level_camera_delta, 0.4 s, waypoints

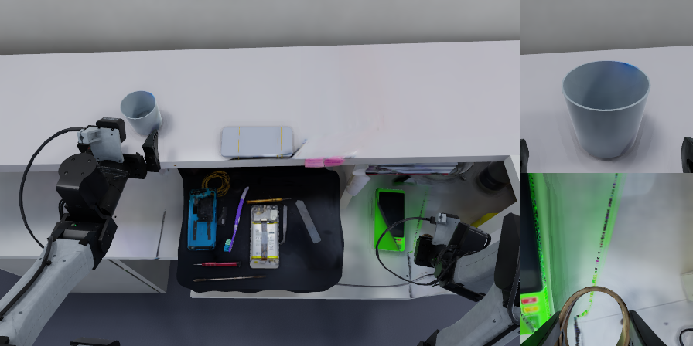R 414 933 276, 10 82 56, 98 0 -19, 41. L -279 614 416, 9 19 98, 100 0 -9, 98. Camera 1014, -2 89 46, 100 2 0

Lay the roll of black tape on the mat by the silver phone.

R366392507505440500495 L500500500500500500501
